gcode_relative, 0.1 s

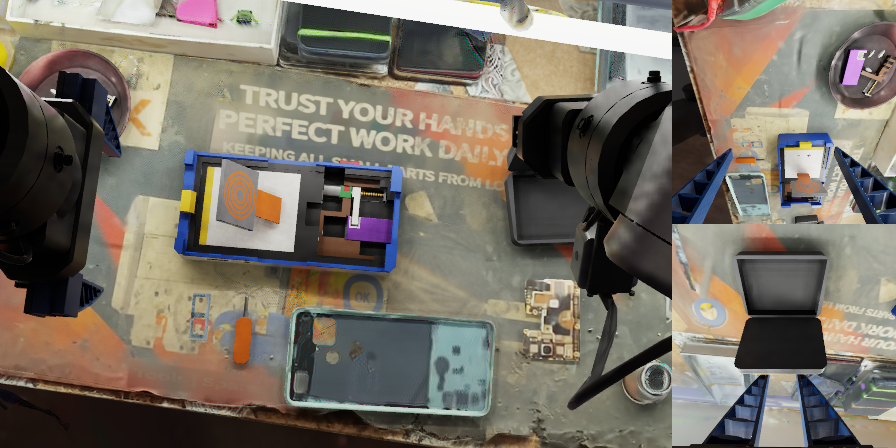R 461 -161 76, 41 7 -91, -18 98 0, 28. L 321 178 98, 0 -9 -100, 100 6 0, 100. Camera 206 -12 789, 19 3 -98, 14 -99 0

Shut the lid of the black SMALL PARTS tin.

T1 G91 G1 X-12.4 Y-1.7 Z1.2 A0.0 B0.0 C0.0 S28.7
T2 G91 G1 X0.0 Y0.0 Z0.0 A0.0 B0.0 C0.0 S101.0
